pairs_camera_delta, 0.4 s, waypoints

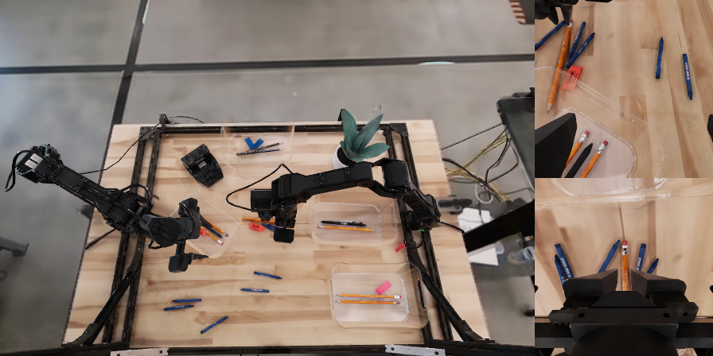R 59 130 1030, 1 42 91, -13 90 -41, 16. L -164 169 868, 70 35 63, -5 89 -44, 79. Camera 1033, -2 -42 -91

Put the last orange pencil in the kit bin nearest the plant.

R: position x=-1 y=+14 z=+27 rotation rx=-0.4 ry=+0.8 rz=-0.3 grip=+1 | L: position x=+0 y=+0 z=+0 grip=+1
